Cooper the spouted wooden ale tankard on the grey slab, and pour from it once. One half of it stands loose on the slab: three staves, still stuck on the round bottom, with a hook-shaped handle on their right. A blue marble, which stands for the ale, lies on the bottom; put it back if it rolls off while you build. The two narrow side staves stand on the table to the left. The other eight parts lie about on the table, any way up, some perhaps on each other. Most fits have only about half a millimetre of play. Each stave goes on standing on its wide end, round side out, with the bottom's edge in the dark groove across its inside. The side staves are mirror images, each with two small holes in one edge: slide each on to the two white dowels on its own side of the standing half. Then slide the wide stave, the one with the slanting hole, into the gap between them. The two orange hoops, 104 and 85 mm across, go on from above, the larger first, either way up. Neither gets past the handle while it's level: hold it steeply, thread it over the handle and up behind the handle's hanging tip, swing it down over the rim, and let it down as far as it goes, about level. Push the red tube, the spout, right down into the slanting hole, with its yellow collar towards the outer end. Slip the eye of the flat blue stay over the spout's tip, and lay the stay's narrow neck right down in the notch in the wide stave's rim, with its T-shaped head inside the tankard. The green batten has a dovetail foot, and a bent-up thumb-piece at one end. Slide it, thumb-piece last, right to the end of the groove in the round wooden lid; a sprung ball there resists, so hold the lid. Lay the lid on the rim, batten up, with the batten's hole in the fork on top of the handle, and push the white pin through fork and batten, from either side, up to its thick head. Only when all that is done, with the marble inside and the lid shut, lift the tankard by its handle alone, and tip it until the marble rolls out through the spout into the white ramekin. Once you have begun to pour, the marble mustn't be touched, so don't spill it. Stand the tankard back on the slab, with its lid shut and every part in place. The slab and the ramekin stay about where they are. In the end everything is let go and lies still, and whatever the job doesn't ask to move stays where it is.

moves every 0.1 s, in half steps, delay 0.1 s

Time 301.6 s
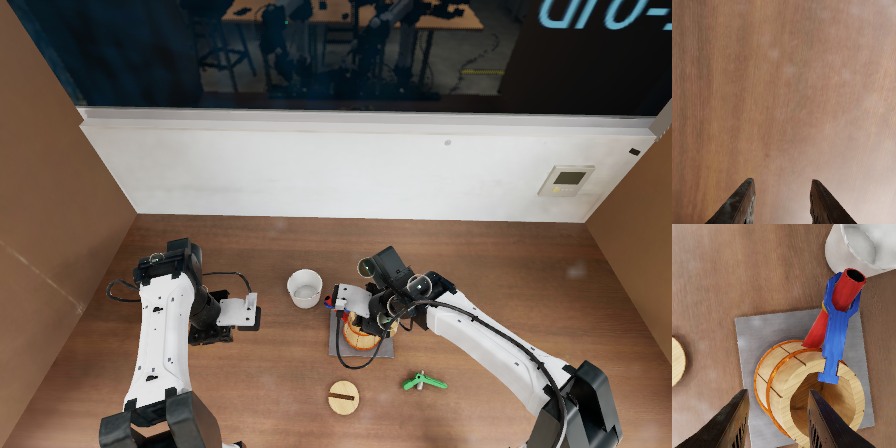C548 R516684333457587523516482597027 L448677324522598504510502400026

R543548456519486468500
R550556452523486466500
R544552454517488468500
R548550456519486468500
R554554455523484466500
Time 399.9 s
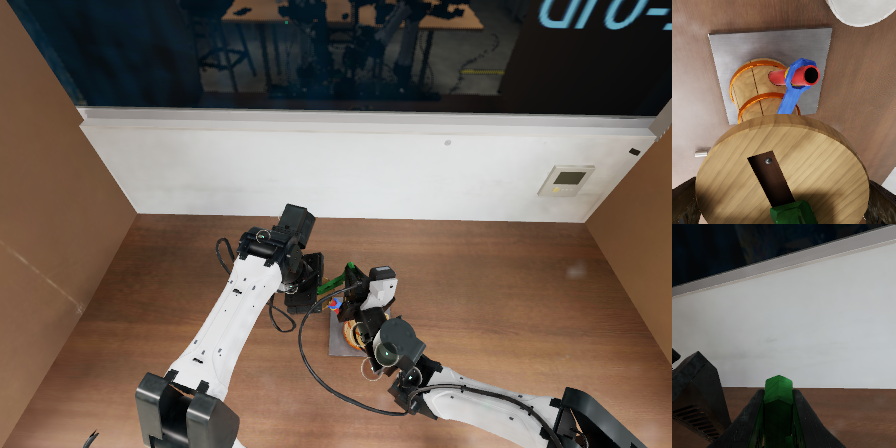C548 R510648346469489594590527533012 L495667341531593520500479598074

R502508500
R502508500
R502508500
R502508500
R502508500
R504508500
R504506500
R502508500
R502502500498500500490
R502496500498498504490
R508488501
R514484505
R525478506
R533474509
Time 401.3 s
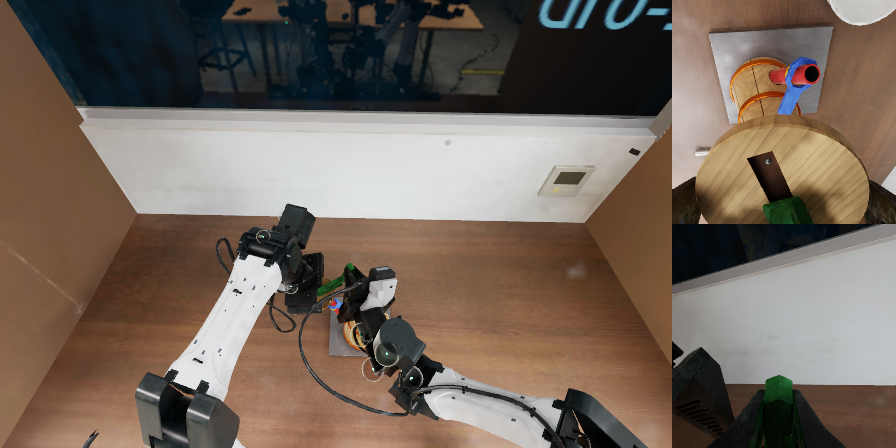C548 R509648346468490594590528534012 L495667341532593520501479598074

R539470511502500506490
R545470514502502506490 L496500502
R543470512504506506490 L494500502
R543468514504508506490 L494500502
R543470514504508506490 L494502502
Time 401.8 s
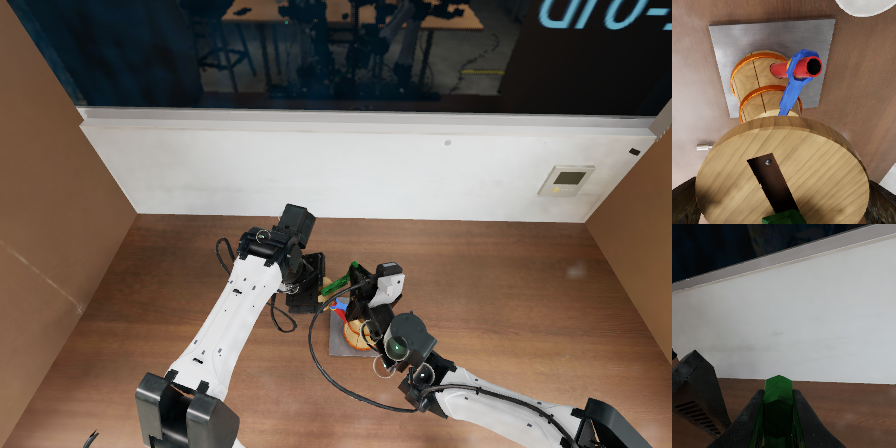C548 R512647346463492593588528538012 L496667340534592519501479598074

R545468514504508506490 L494502502
R541470513504510506490 L494502502
R541470513504510504490 L496502500
R541470513504510504490
R541472513506510503490
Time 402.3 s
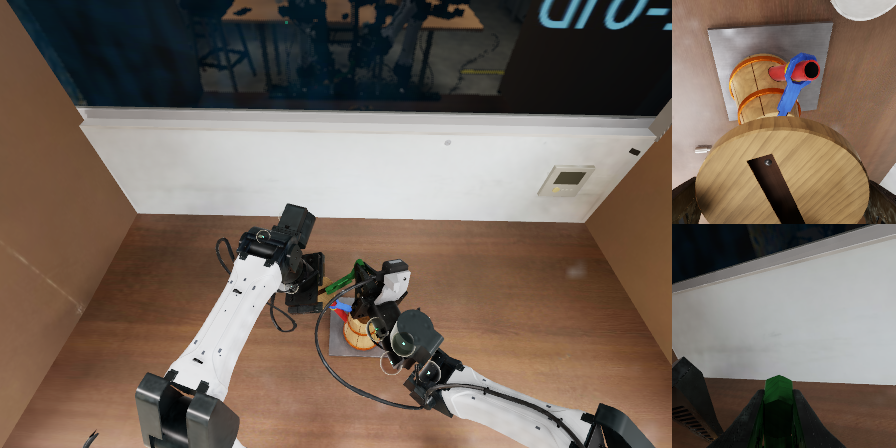C548 R515646347463493592588529538012 L495667341533592520501479598074

R537476511506510505490
R535482511506510503490
R533482511504510504490
R533480511504510504490
R533480509504510504490
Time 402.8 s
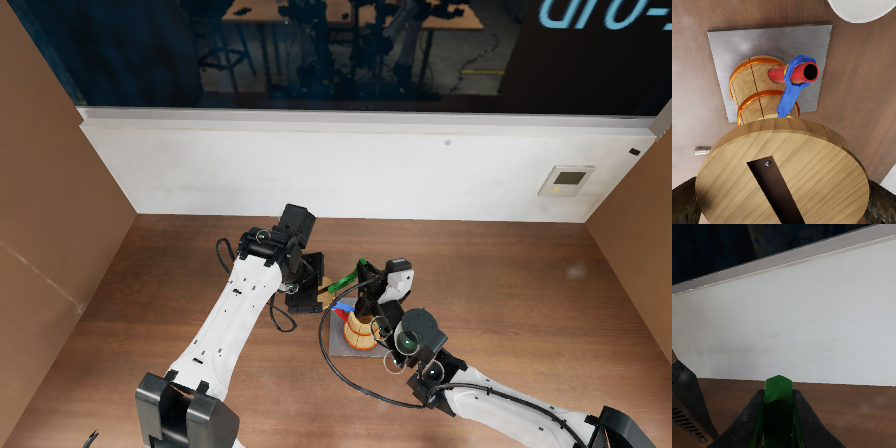C548 R516646348462492592588529538012 L495667341532593520501479598074

R533480509504512504490
R531480509504512504490
R531480509504512504490
R529480510504510502490
R521484506504508502490
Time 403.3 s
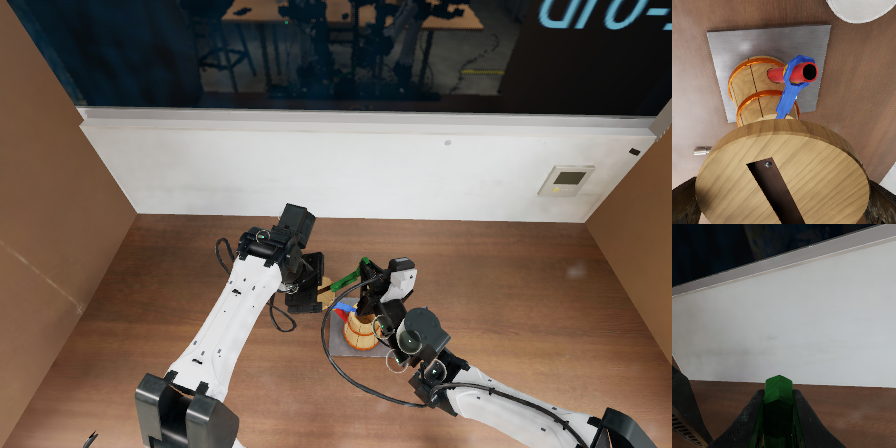C548 R518645348464491593588529537012 L495666341532592521501478598074

R510486501504504502490
R496484496 L502506500
R490482495504496506490 L502508500
R489482493504496506490 L502508500
R492484495502496506490 L502508500
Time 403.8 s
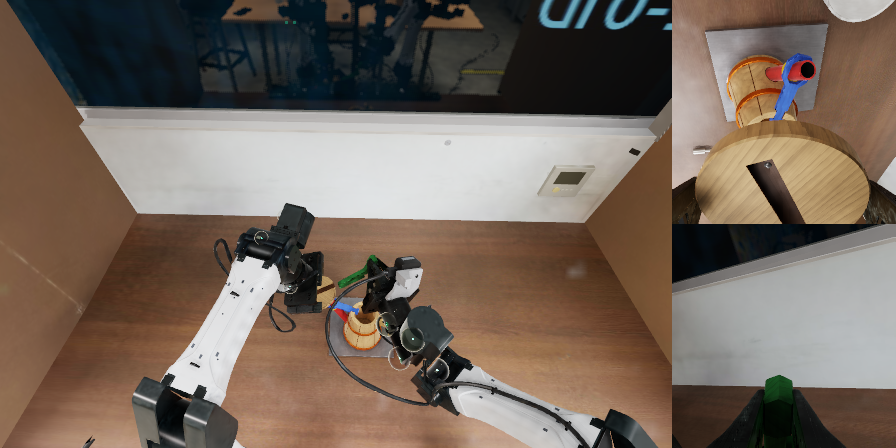C548 R521646350469492595591528532012 L495666341532592522500477597074

R494486497 L502508500
R494486497 L502508500
R494488497 L502508500
R494488497 L502508502
R494488499 L500508502
R494490499 L500506500
R496490498
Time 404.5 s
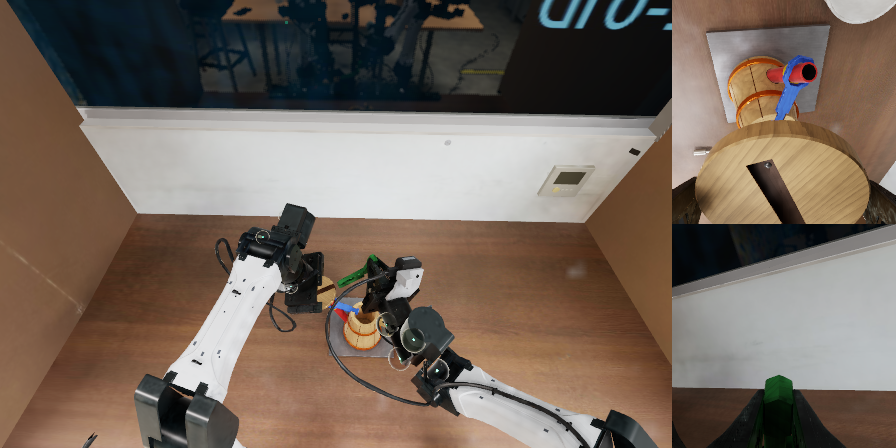C548 R521645350469491594590528533012 L495666341532592521501478598074

R496492500
R498494500
hold
hold
hold
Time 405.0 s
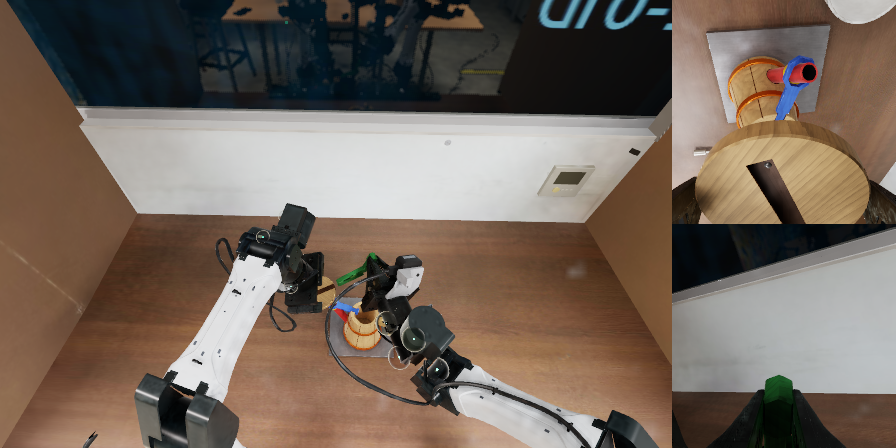C548 R521644350468490594590530533012 L495666341532593521501478598074

R502506502500498502490 L500500500498500500490
R502508502500498504490
R504512502501498506490
R506522503499498506490
R508532505497498506490 L502496502
R506544505494496504490 L504494504
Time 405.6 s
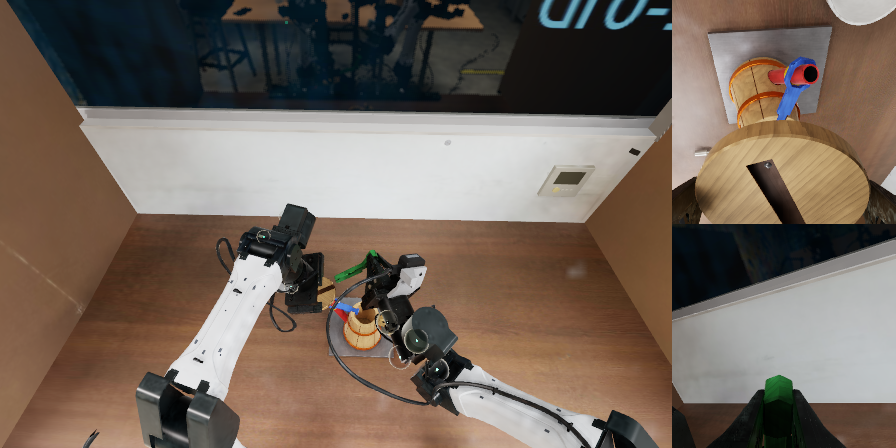C548 R520640349468484593587534536012 L495667341532593520501479598073

R509554507492496503490 L506494503
R509560511490498501490 L508494503
R507562511490498501490 L510494503
R507562511490498501490 L510492503
R507560511490498497490 L510494501
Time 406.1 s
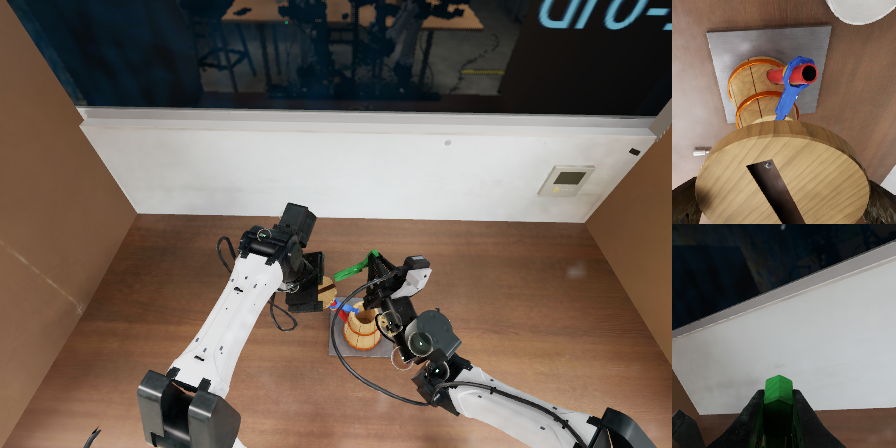C548 R521640349467481592583540538012 L495667341532593520500479598073

R505556510490500495490 L508494501
R505552508491500493490 L506496499
R505552508491502493490 L506496499
R505552508491502491490 L506496499
R503542508493502493490 L504496500
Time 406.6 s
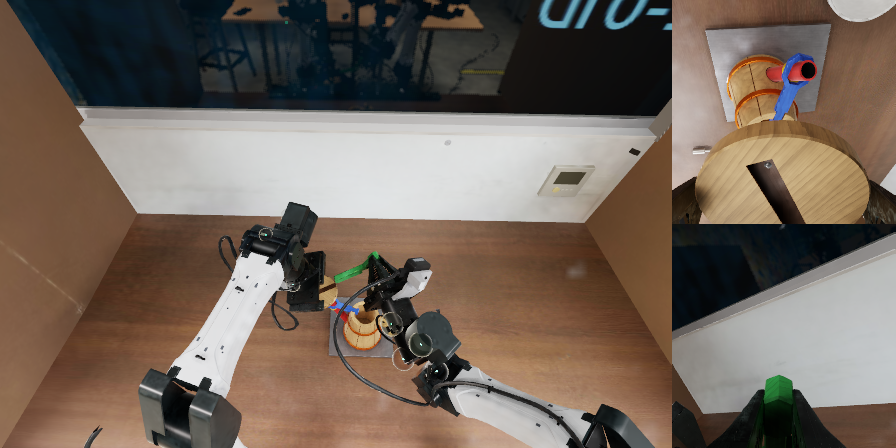C548 R521643349466482592583541538012 L496667341532593520500479598073

R504522506 L502496500
R502508502
hold
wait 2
R502502498
R504500498 L500500498
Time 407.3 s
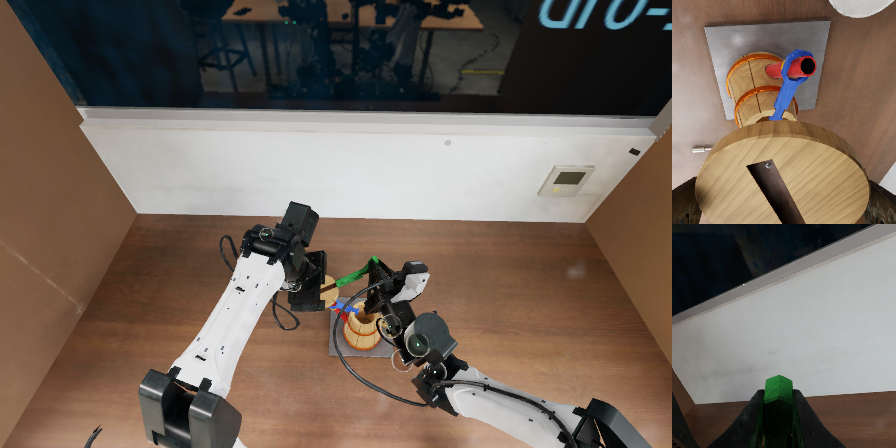C548 R522647350466485593584541537012 L496666341532593520500479598073

R504500496 L500500496
R506500496 L498500494
R506498496 L498500494
R506498496 L498500496
R506498496 L498500496
R506498496 L498500496
R506498496 L498498496
R506498498 L498500496
R504496500 L498500496
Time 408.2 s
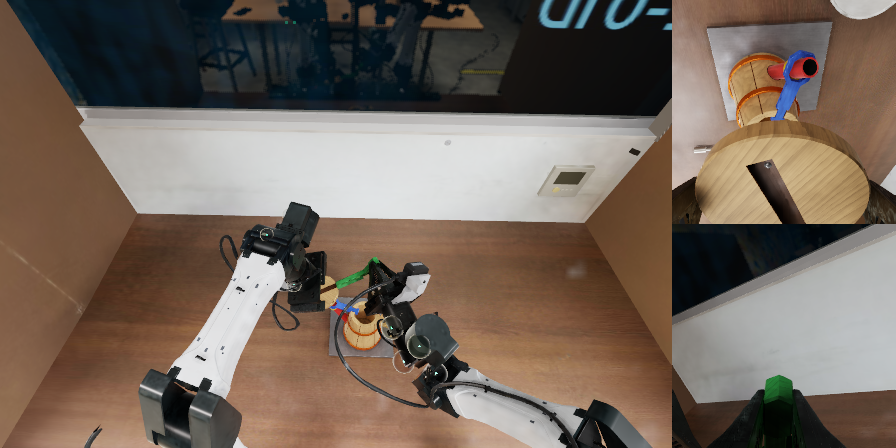C548 R522647349466485593583541537012 L496666341532593520500479598073

R502496500 L498500496
R500496500 L498500496
R500496500
R500496500
R500494500
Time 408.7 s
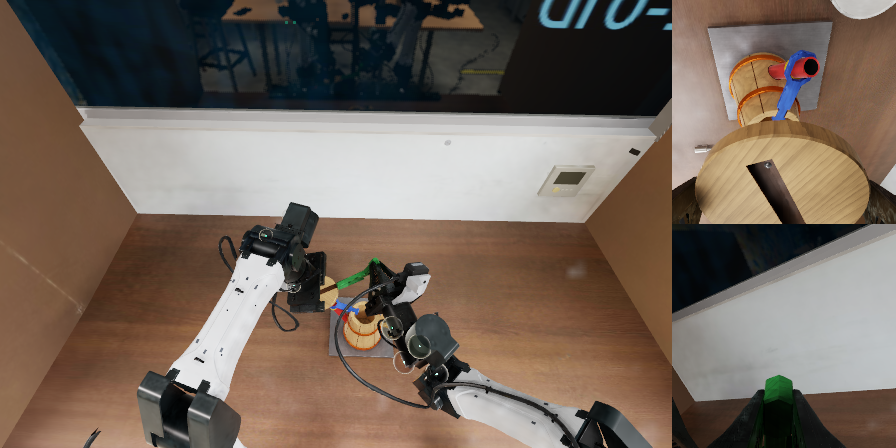C548 R522648349466485593584540537012 L496666341532593520500479598073

R500494500
R500494500
R500496500
R500494500
R500496500 L500500502
R498496502 L500500504
R498496502 L502500506
R496498504 L503500508
R496498504 L503500508
R494498504 L503500510
R495498506 L503500512
R493500507 L503500512
R493500507 L503500512
R493500507 L503500512
R493500507 L503500512
R493500507 L503500512
R495498506 L503498508
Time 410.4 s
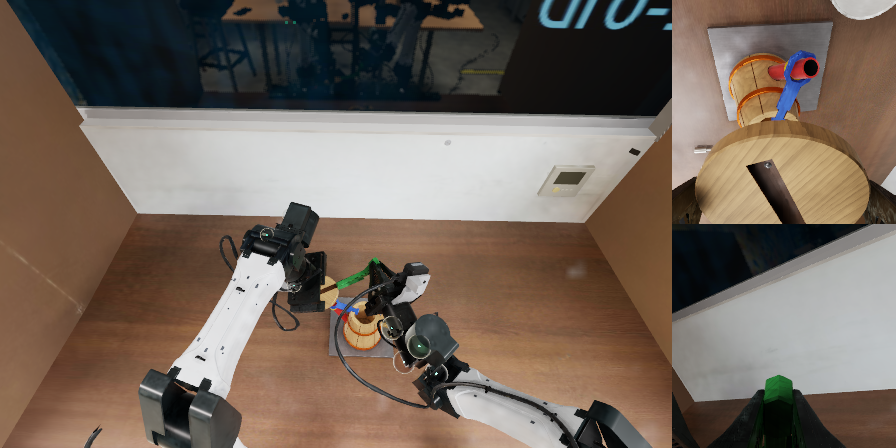C548 R522648350466485593584540537012 L496666341532593519500479598073

R494498504 L502496504
R494496502 L502496502
R496498500
hold
L504500498
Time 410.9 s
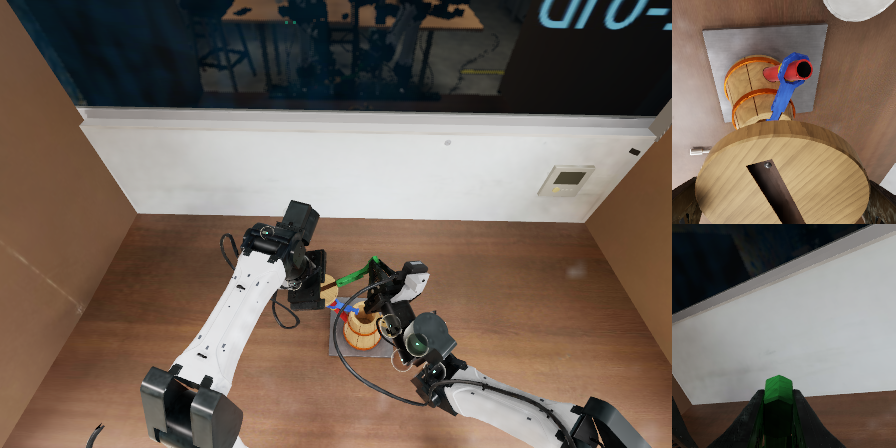C548 R522648350467485593584540536012 L496666342531593520500479598073

L504500498
L504500498
L504500498
L504500498
L504500498
hold
L504500498
L502498498
L502496496
R496500500 L502494498
L502494500
R496502502 L502496502
R496502504 L502498504
R501502506 L498500504
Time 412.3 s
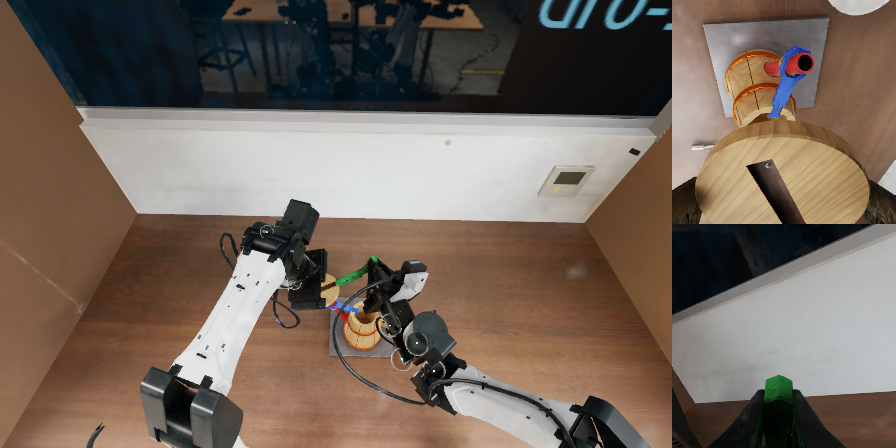C548 R522647351466485593584540537012 L497665342532593520500479598073

R502500504
hold
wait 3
R500502504 L500500504
R499502506 L501500508
R497504508 L503500510
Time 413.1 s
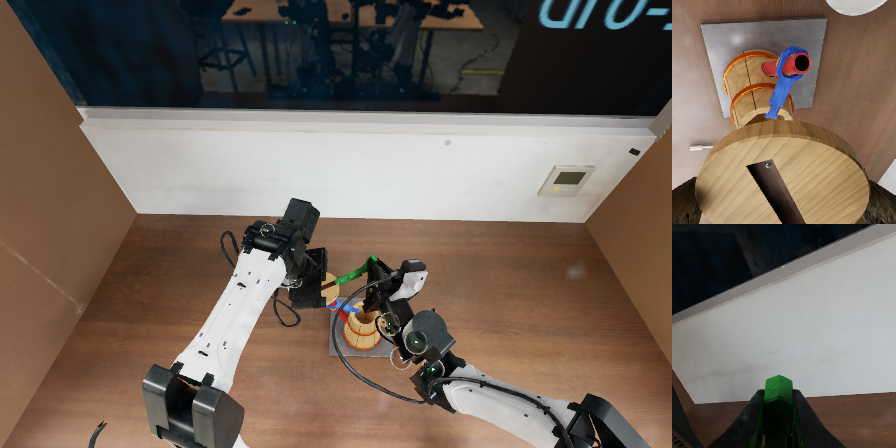C548 R521647351466485593584540537012 L497665343532593520500479598073

R495504508 L503500512
R495506508 L503500512
R495506508 L505502512
R497506508 L505502510
R497506508 L505500510
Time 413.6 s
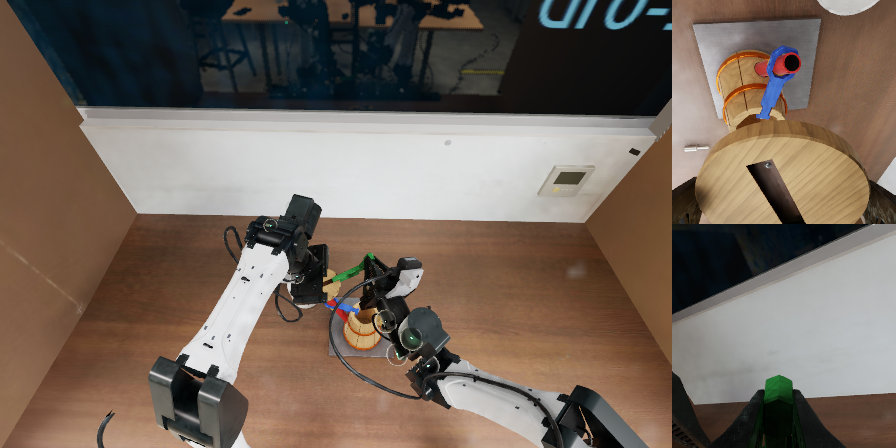C548 R520648353466485593584540537012 L497665345532593520500479598073

R495504508 L505500512
R495504508 L505500512
R499504506 L503500508
R500504502 L502502502
hold
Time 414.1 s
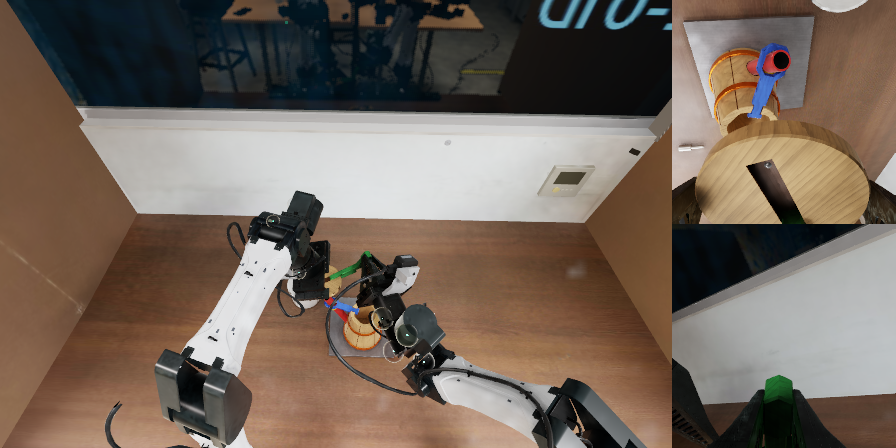C548 R518649355466485593584540537012 L498665347532593520500479598073

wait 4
R494504499
R488506495
R481508494
R477510492
R475510492
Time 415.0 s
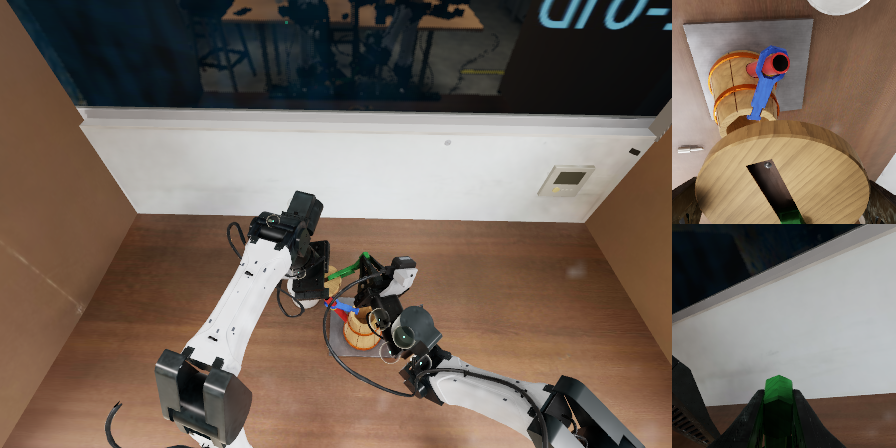C548 R517649354467484593584541536012 L498665348531593520500479598073

R475510492
R477508492
R473508490 L504500498
R477508492 L504500498
R481506494
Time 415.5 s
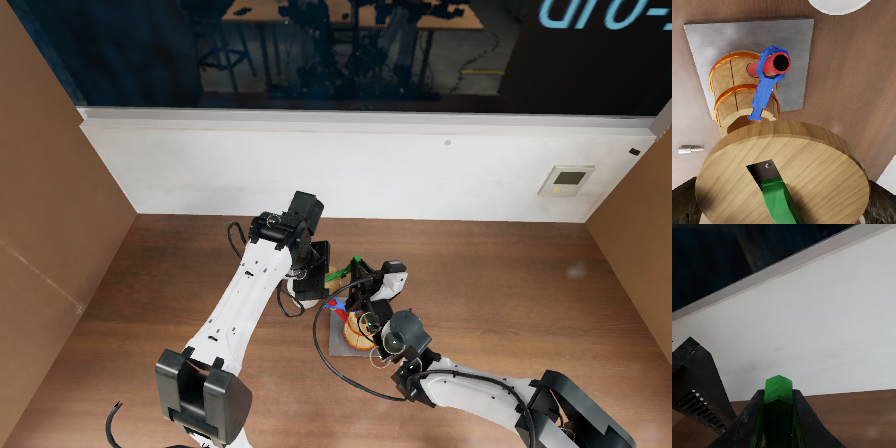C548 R513651353467484593584541536012 L498665348531593520500479598073

R479508494
R479508494
R480508496
R477508494
R475508492
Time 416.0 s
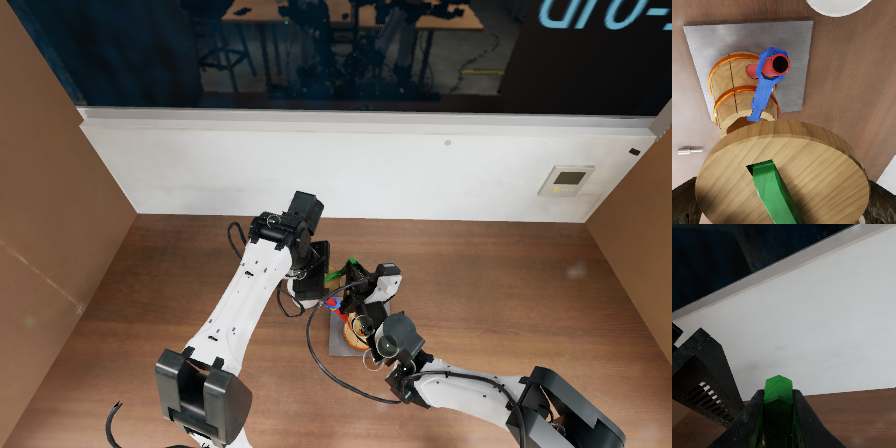C548 R510652352468484593584541536012 L498665348531593520500479598073

R477508494
R477508494 L504500498
R479508494498496496490 L506500498
R481506494498494496490 L508500495
R481506494498494496490 L508498495
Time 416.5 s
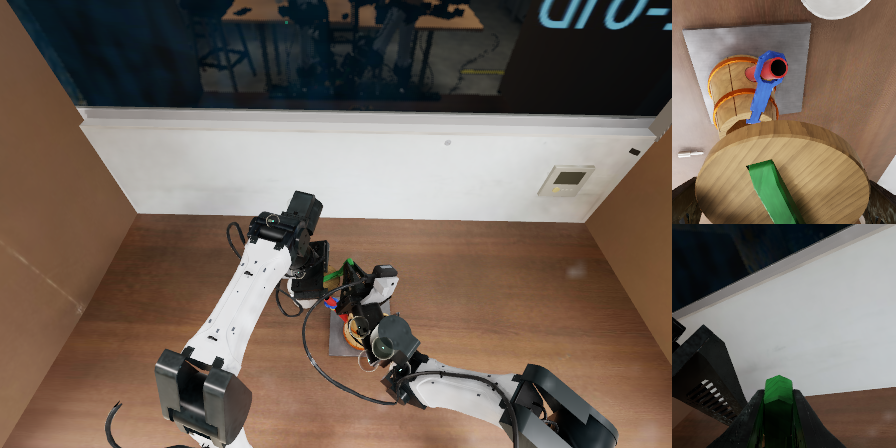C548 R509652352470484594584541534012 L497665348530593521501478598073

R481506494498494496490 L506500496
R481506494498494496490 L506498498
R481506494500494496490 L508498497
R483504493500492496490 L508498497
R483506493500492496490 L508498497
R483504493500492498490 L506498498
R483504493500492498490 L506498498
R483506493500492498490 L506498498
R483506493500492498490 L506498498
R483506493500492498490 L506498498
R483506493500492498490 L506498498
R483506493500492498490 L506498498
R488504495500494498490 L506498498
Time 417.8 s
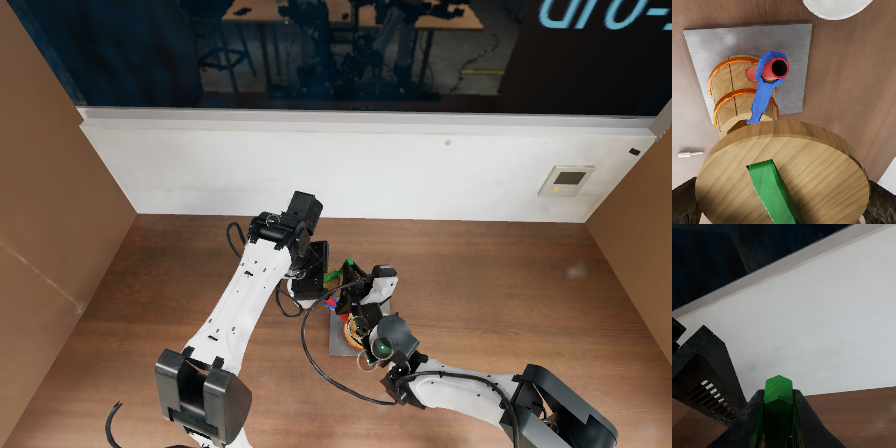C548 R509652352470484594585541534012 L497666348530593520501478598073

R490504497 L506498498
R494504499500496500490 L506498498
R496504500500498500490 L506498498
R496504498500498500522 L506498498
R496504498500498500522 L506498498
R496504498500498500516
L479502512505496508490
L479502512505496508490
L481502510505496508490
L481502510505496508490
L481502510505496508490
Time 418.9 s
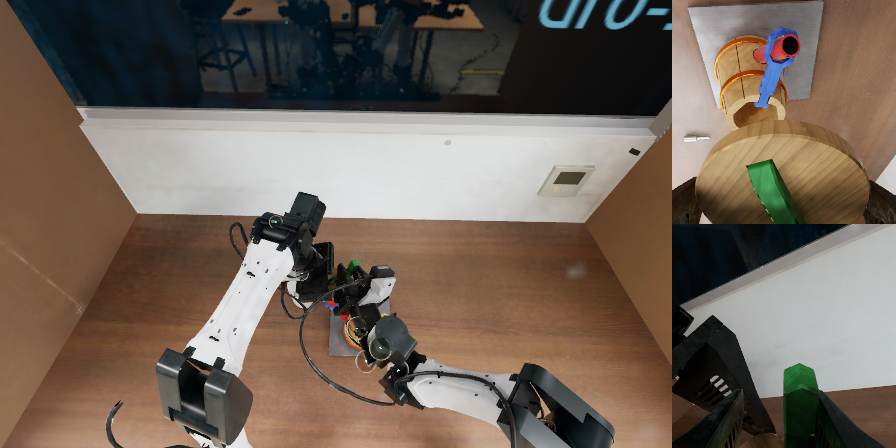C548 R508653352470485594585540534032 L500665346535592518501481598073

R504500500 L483502509505496508490
R506500501 L485502507505498508490
R511502487 L488502505502498506490
R518506470 L490502503
R518506472 L492500503
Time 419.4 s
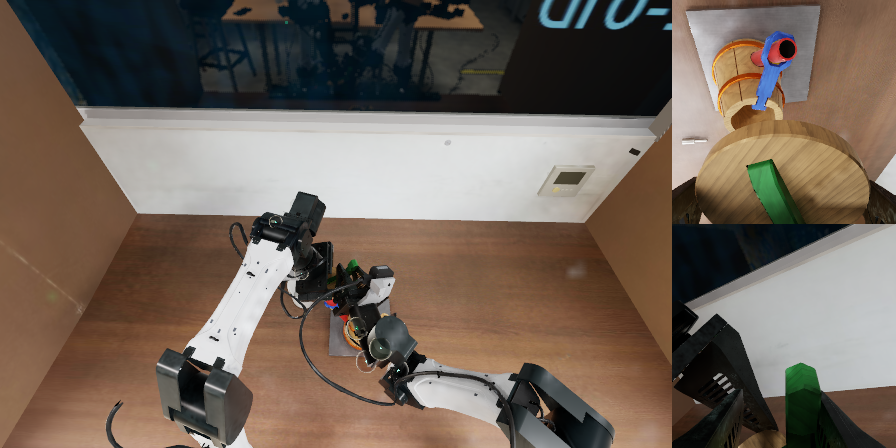C548 R508653351468484594584540535033 L500665347534592519501480598073

R521504466 L494500501
R527494466
R527494464
R526492474500506502500
R529496482500508500500
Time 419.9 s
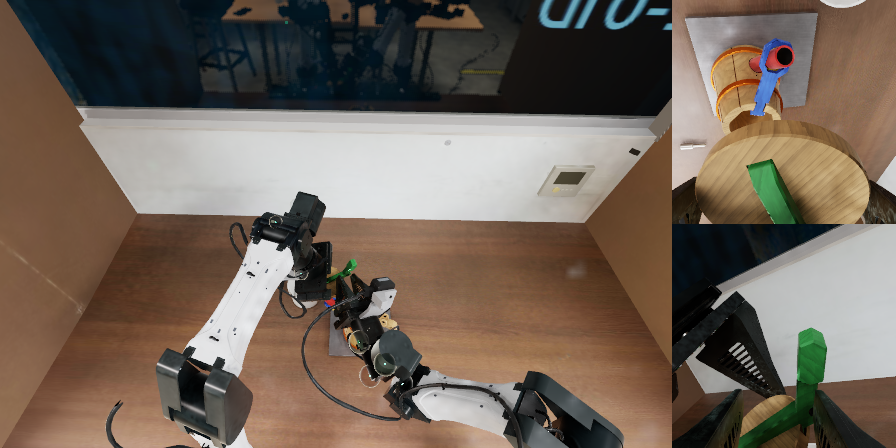C548 R507654345465485592583540538033 L499666347532593519500479598073

R533498483500510500500
R530500479500510500500
R532498479500510500500
R532498479500512500500
R533496483500512500500
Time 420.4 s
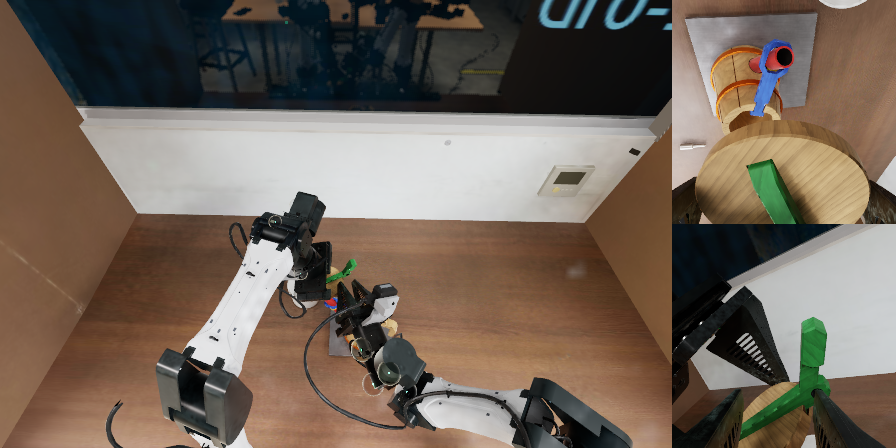C548 R508655341464485592583541539033 L499666347532593519500480598073

R531496489500512500500
R530496496500512500500
R528498498500510500500
R528498496500510500500
R526498496500510500500
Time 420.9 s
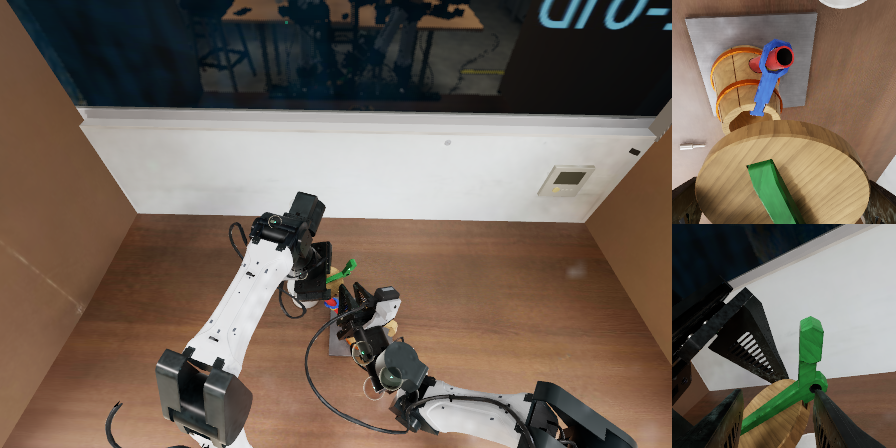C548 R509655340465485592583541538033 L499665347532593519500479598073

R522496498502508500500
R514498499
R506502499
hold
hold
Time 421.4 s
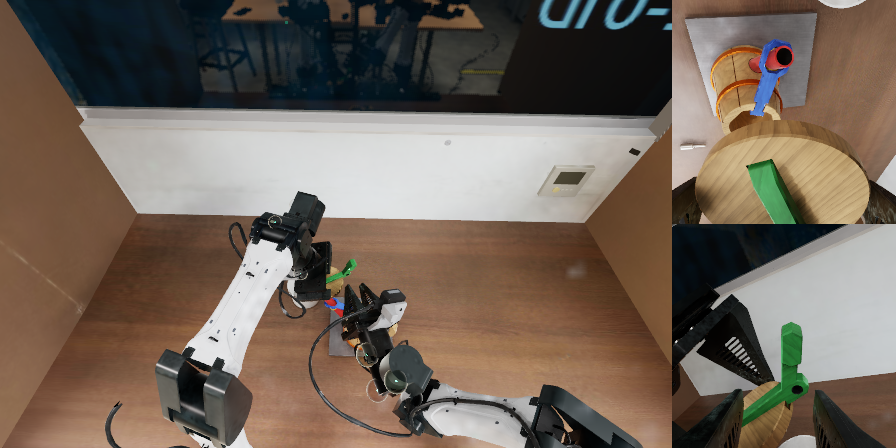C548 R512654340469484594584541535033 L499665347532593520500479598073

hold
hold
R524516494491498491500
R549532486482496479500
R555532483482494481500
R557526487483492485500
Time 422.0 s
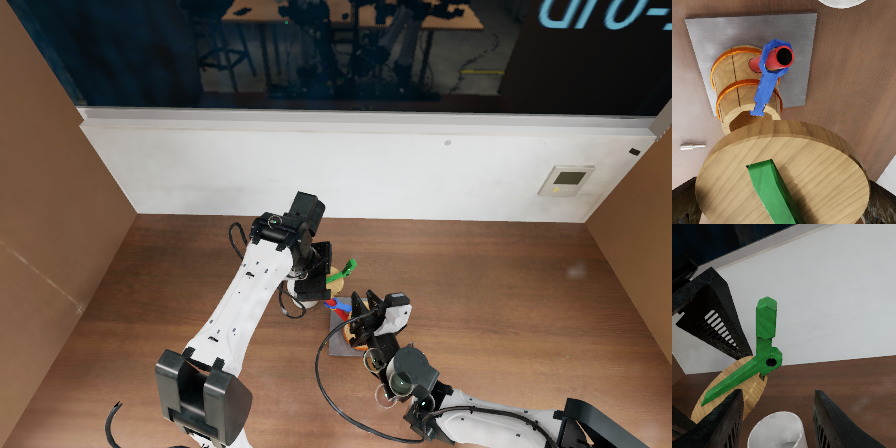C548 R517659338468493595588534532033 L499665347532593520500479598073

R555540485478490480500
R547540486480490482500
R547534484481488486500 L512510499498510504490
R551544484478488480500 L524522498497520510490
R547542484478488482500 L528526500497524512490
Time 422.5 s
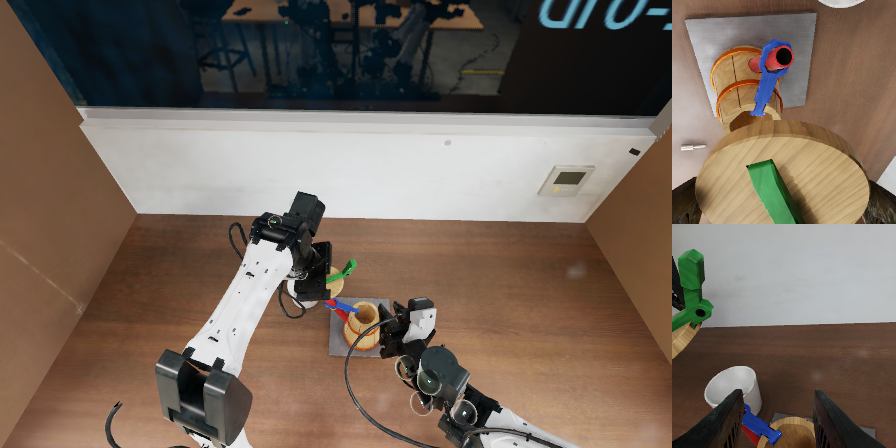C548 R531666334468513594593524529033 L499665347532593519502479598073

R543538482480486482500 L539534505495530514490
R546546480478486478500 L541536509495532516490
R543544482478486478500 L539532511497530514490
R543542480478486478500 L539532509497530514490
R546546480476484476500 L539532509497532516490
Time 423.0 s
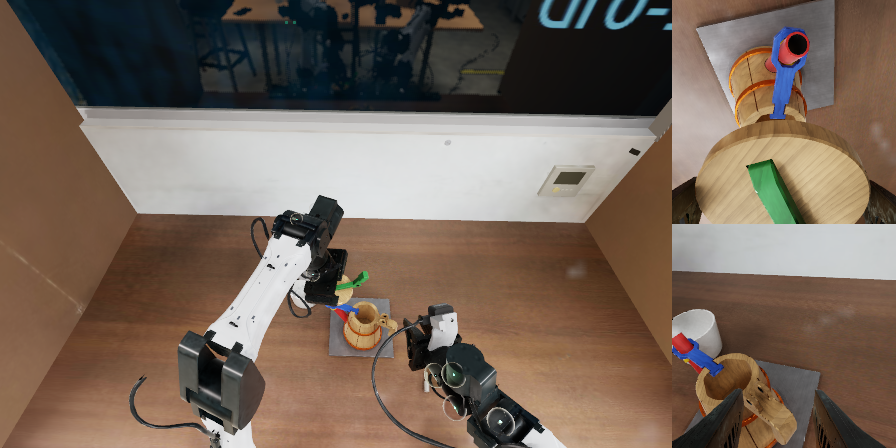C548 R545675331469533589595514528033 L505671345528596510521484597073

R541534483480484480500 L537532509499530514490
R541530483482484479500 L539536509499532516490
R543532480480482478500 L539536509497532516490
R539524485482484479500 L537534509497530516490
R513504493491484489500 L541540509497534516490
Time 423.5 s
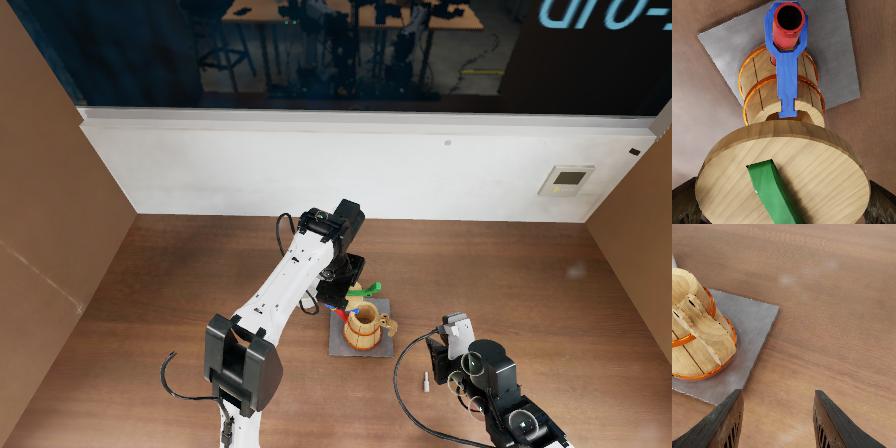C548 R558686326474552582596503528033 L510675345521598503538489592073

R494484501500484496500 L543542508498536518490
R488476505502488502500 L537536509499528514490
R491476507502494504500 L533538507499526514490
R493476507502496504500 L527534508499522514490
R493478507 L527534508499522512490
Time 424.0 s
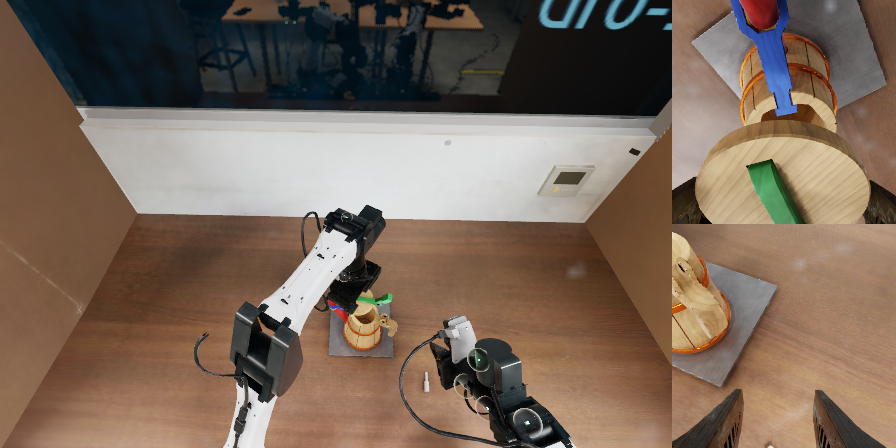C548 R560689325473557578594498534033 L517681345513599497556496583073

R494484504 L523536506499518510490
R498494502 L515536507499512508490
L513532507501508506490
L511534507501506506490
L510540503499506508490
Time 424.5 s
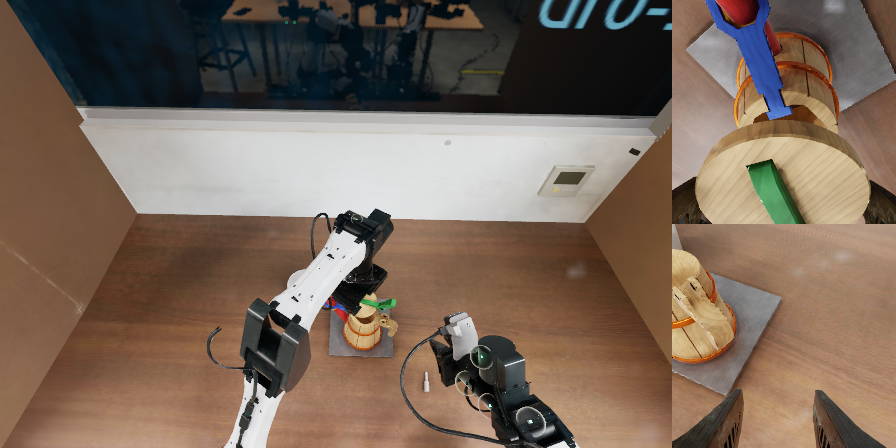C548 R560686325471555578594500535033 L519684345510599496562497578073

L510544499497506508490
L510538499497504508490
L508534499497504506490
L506532501497504506490
L506530501497504506490
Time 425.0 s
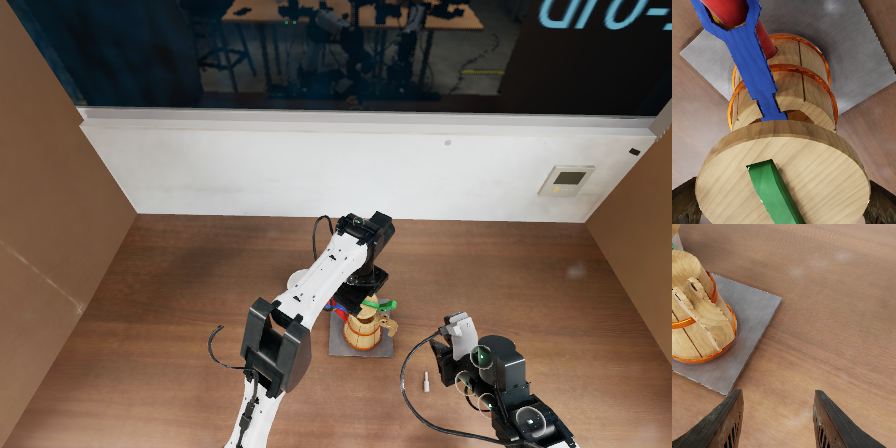C548 R560686325471555578594500535033 L519686346509599496564497577073

L506528501497502506490
L506528501497502506490
L506524501497502506490
L506514501
L504502502
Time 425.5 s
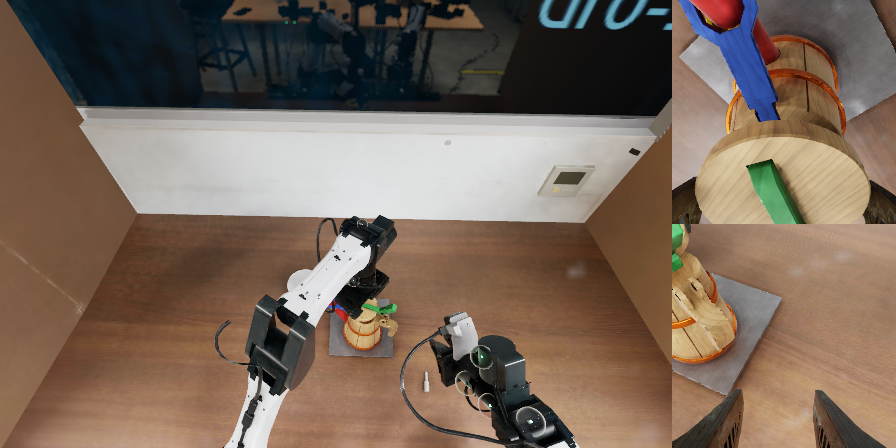C548 R560686325471555578594500535033 L520690345506600493565501576073

L502494504
L502492504
L502492504
L502494504
L502496502
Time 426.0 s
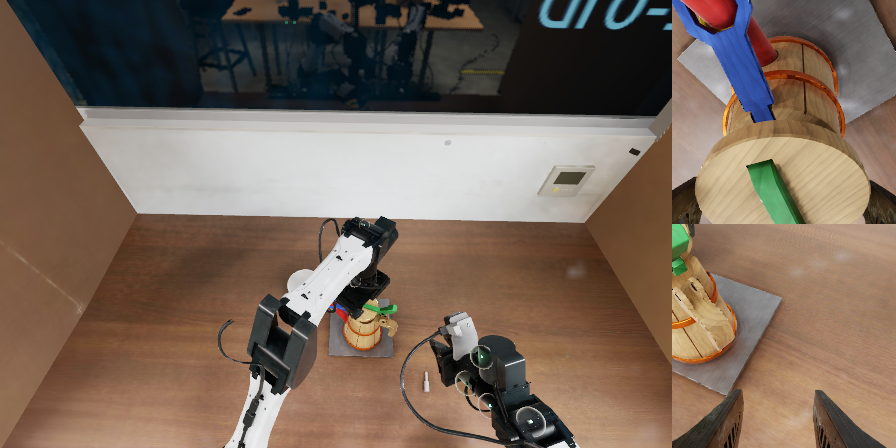C548 R560686325471555578594500535033 L520690346506600494565501576073

hold
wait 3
L502506496
L503510494
L503514488
L501518484
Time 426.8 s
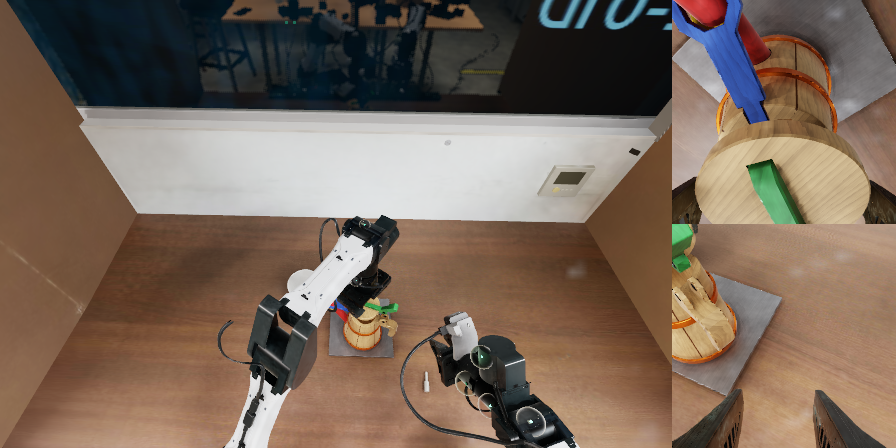C548 R560686325471555578594500535033 L521690346507600495565499576073

L497514484
L495504486
L495500490
L495500490
L495498490
L495498490
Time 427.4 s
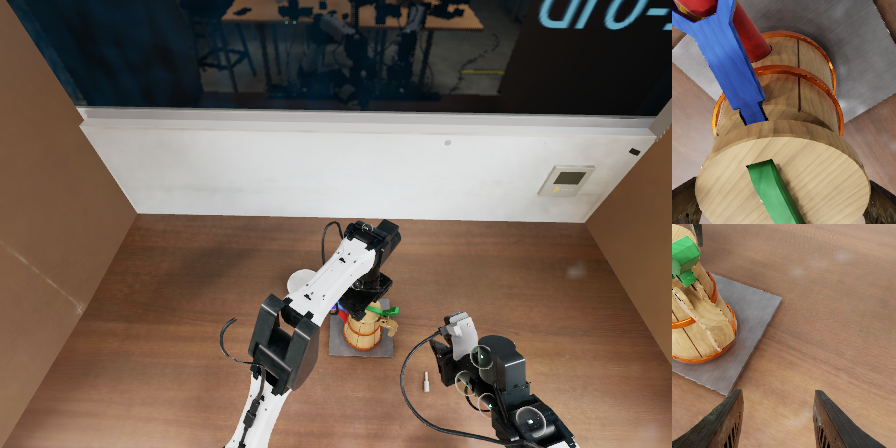C548 R560686325471555578594500535033 L522692345506600494565501576073

L495496492
L495496492
L498496494
L498496496
L500496500
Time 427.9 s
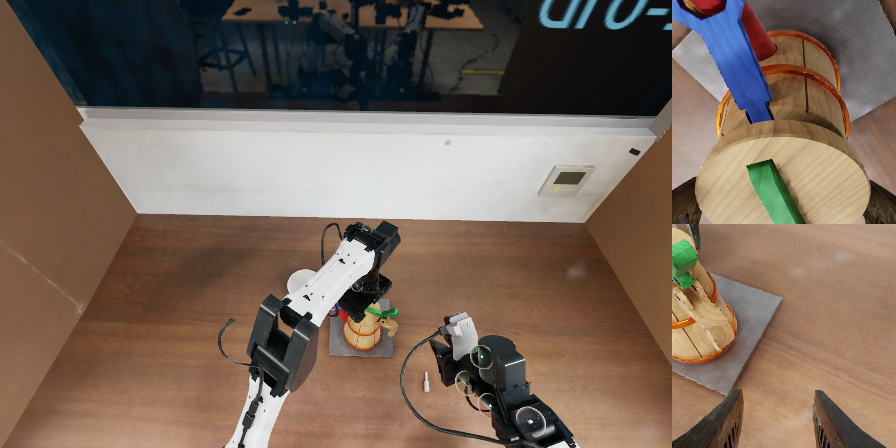C548 R560686325471555578594500535033 L521692344506600494565501576073

L500492502
L500492502
L500492502
L500492502
L500494502
L500494502
L500494502
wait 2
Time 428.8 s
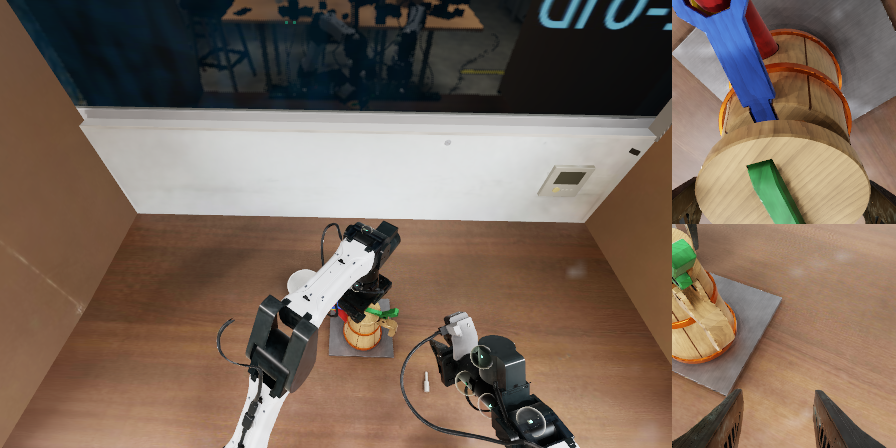C548 R560686325471555578594500535033 L521692344506600494565501576073

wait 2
L500502504
L500506504
L500510504
L500516502
L498520502
L496524498
L496522496
L494522495
L494522495
